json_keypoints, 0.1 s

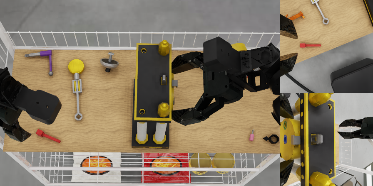R 564 -15 157, 2 78 -63, 100 -3 0, 82. L 517 273 81, -6 -12 -99, -93 38 1, 32. Camera 238 30 1025, 35 0 -94, 1 -100 0
{"right": {"points": [561.9, -108.6, 231.7, 513.2, -13.8, 156.8, 614.9, -16.6, 156.3]}, "left": {"points": [523.2, 286.9, 200.3, 492.5, 282.5, 81.5, 540.6, 262.9, 81.1]}}

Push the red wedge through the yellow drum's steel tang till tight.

{"right": {"points": [562.1, -108.5, 231.7, 534.1, -14.2, 156.6, 594.6, -15.9, 156.3]}, "left": {"points": [524.8, 288.3, 191.3, 492.9, 282.0, 72.8, 541.5, 262.1, 72.4]}}
